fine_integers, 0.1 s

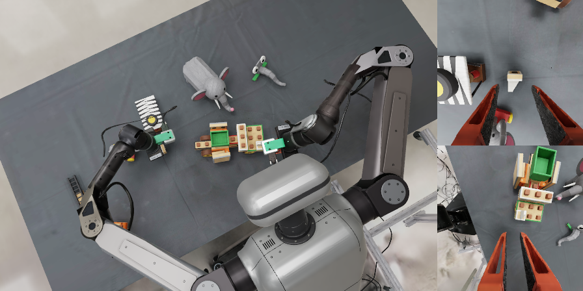R 246 -129 229, 16 29 -94, 96 -28 7, 21. L 479 215 75, -2 -17 -99, -99 13 0, 52. Camera 151 139 1281, 18 -10 -98, -49 -87 0
24624,-12944,22895,-23642,-17908,-4622,2108,47908,21523,7501,19892,-22572,1738,5185

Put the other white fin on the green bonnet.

24875,-12558,23086,-22980,-18954,-5248,2092,47931,21223,6383,19888,-22587,1761,5102
